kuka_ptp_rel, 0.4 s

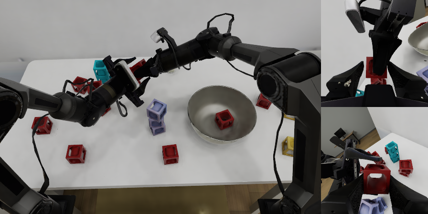R joints 26 122 -91 71 58 -71, 378 72 198, 0 89 -45, 84 -24 -48, 45. L joints -27 98 -33 9 -52 34, 377 76 200, 81 -56 -17, -52 -56 -64, 67. Camera -123 0 695, 59 2 -81, 1 -100 -2

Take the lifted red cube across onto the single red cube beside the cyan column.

R: GRIP(19.8)
L: PTP_REL {A1 -0.02, A2 0.01, A3 -0.07, A4 -0.02, A5 0.09, A6 0.01}
L: GRIP(67.9)
